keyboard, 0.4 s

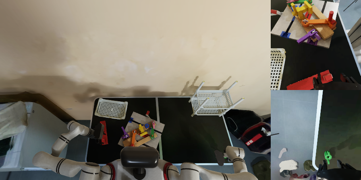R 694 1249 139, 33 94 4, -13 0 99, 34. L -245 1177 255, 33 94 1, -13 5 -99, 59. Camera 1329, 0 87 50, 100 0 0

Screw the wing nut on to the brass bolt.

R> d4 f10 q1 l1 L> x1
